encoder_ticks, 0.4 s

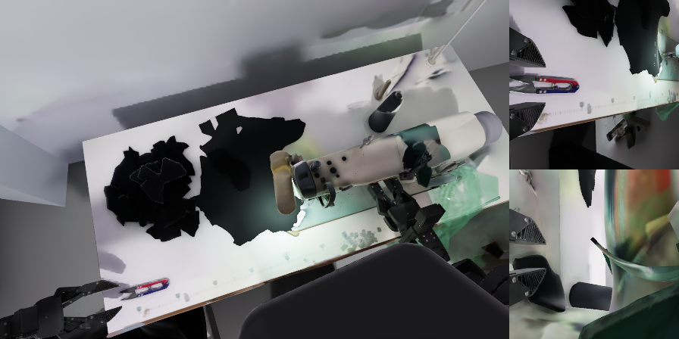R joints 49 -21 -4 -104 -22 -23 -2, 295 -359 34, 96 -1 -29, -1 -100 0, 30. L joints 14 88 -41 -77 33 -52 -49, 197 379 63, 0 -77 -64, -100 1 -1, 45. Camera 157 47 823, 31 -10 -95, -30 -95 0
2611,1811,2000,867,1802,1788,2030,30,2211,3052,1584,1168,2428,1461,1486,45

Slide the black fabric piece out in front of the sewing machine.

2556,1807,2013,895,1801,1810,2028,29,2236,3112,1560,1171,2475,1409,1491,45
